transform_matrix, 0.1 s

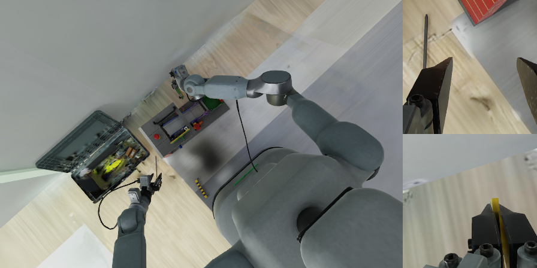R 670 -65 99, 52 10 -85, -15 -97 -21, 4. L 341 329 192, 26 -43 -86, -59 -78 21, 43. Camera 294 68 1283, 4 -4 -100, -68 -74 0
right matrix: 0.839 -0.148 0.523 0.670 -0.236 -0.966 0.105 -0.065 0.490 -0.211 -0.846 0.099; gripper: 0.004
left matrix: 0.763 -0.591 0.262 0.341 -0.456 -0.779 -0.431 0.329 0.459 0.210 -0.864 0.192; gripper: 0.043

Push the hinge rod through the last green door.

right matrix: 0.837 -0.150 0.527 0.672 -0.240 -0.965 0.105 -0.065 0.493 -0.214 -0.843 0.102; gripper: 0.000
left matrix: 0.760 -0.599 0.254 0.333 -0.484 -0.781 -0.394 0.344 0.434 0.176 -0.883 0.175; gripper: 0.036
